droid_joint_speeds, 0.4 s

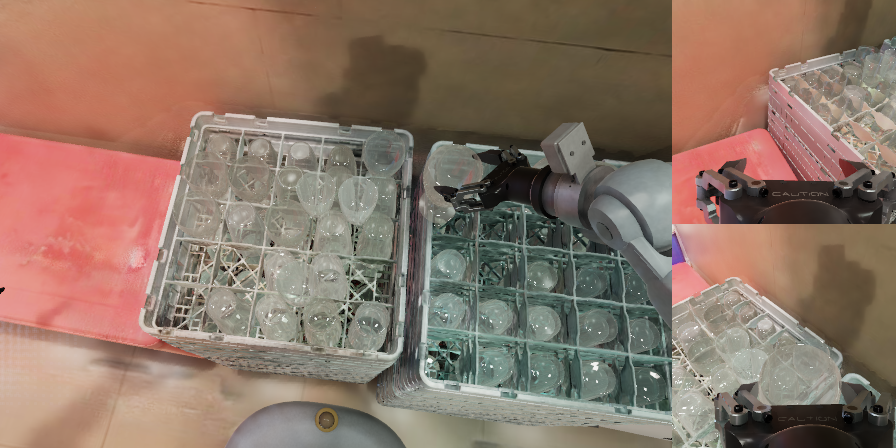R joints -112 -23 87 106 90 -42 -20, 538 -169 1007, 46 51 -72, 74 -67 0, 86. L joints 117 -38 -107 -93 -37 27 77, 297 553 944, 68 -43 -59, -50 -86 5, 101. Camera 168 -29 1667, 36 5 -93, 13 -99 0

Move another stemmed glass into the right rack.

[0.04, 0.07, -0.44, -0.11, -0.23, 0.40, -0.14, 0.27, 0.00, 0.00, 0.00, 0.00, 0.00, 0.00, 0.00, 0.00]
